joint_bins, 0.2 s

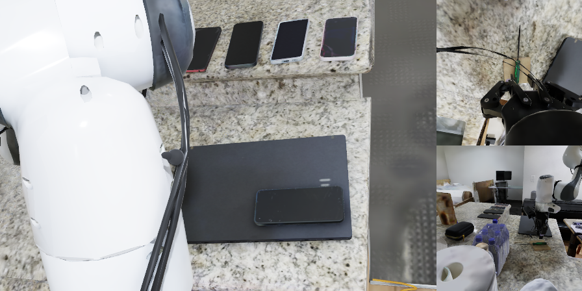R joints -11 22 39 -125 -23 140 -146, 493 262 79, 0 0 -100, 18 -98 0, 43. Camera -144 -184 789, 69 21 -69, 6 -97 -24

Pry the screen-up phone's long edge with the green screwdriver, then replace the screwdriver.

134 138 120 129 118 135 134 127
